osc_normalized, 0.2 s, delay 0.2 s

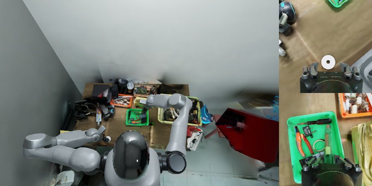R 512 -67 59, 5 26 -97, 98 -22 -1, 26. L 259 252 76, 20 -17 -97, -66 -75 -1, 63. Camera -91 -21 1475, 51 -1 -86, 0 -100 2

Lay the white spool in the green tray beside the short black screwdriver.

[0.020, 0.011, -0.010, 0.003, 0.006, 0.069, 0.75, -0.014, 0.030, -0.002, -0.002, -0.005, -0.068, -0.24]
